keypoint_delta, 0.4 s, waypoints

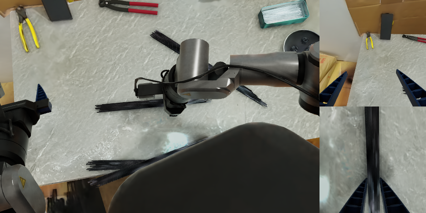R 27 862 213, -19 98 -2, -9 0 100, 25. L -337 645 176, -25 58 77, 96 3 28, 101. Camera 877, 0 97 22, 100 0 0

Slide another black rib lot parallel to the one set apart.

R534499486492500516513499506
